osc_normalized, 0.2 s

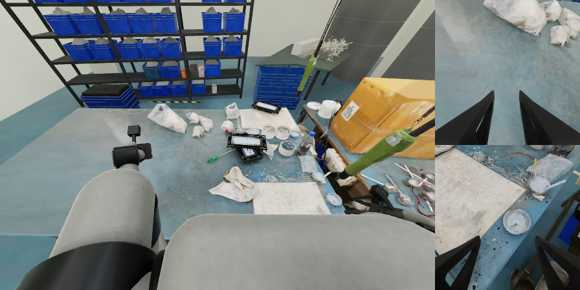R 287 -489 62, 56 46 -69, 63 -78 -1, 83. L 500 399 163, 73 13 -67, 17 -99 -1, 37. Base. Camera 64 61 647, 70 0 -72, 1 -100 0

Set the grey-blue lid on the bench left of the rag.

[0.054, -0.082, 0.037, -0.053, 0.028, 0.006, -0.87, 0.000, 0.000, 0.000, 0.000, 0.000, 0.000, 0.16, 0.000, 0.000, 0.000]
